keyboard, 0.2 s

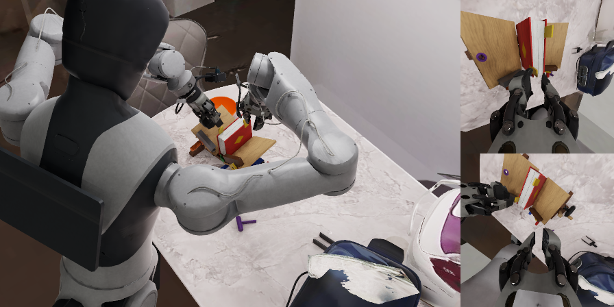R 61 1099 1181, -15 94 31, 96 22 -18, 14. L -40 1182 1266, 58 81 -11, 57 -49 -65, 15. Camera 1398, 0 72 69, 100 0 0

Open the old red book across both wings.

R> d8 w16 e7 j5 x1 L> x1
